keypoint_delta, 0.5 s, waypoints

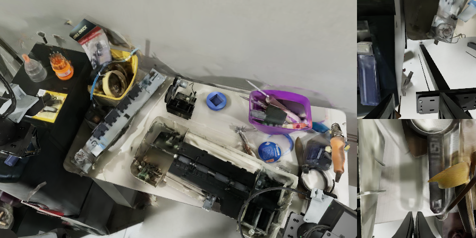R 308 736 94, 23 87 43, 93 -6 -37, 5. L -341 593 234, 9 100 5, 96 -7 -26, 41. Camera 816, 0 89 46, 100 0 0

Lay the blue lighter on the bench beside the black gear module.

R512521498505491513498492518 L473486488485502523495494525
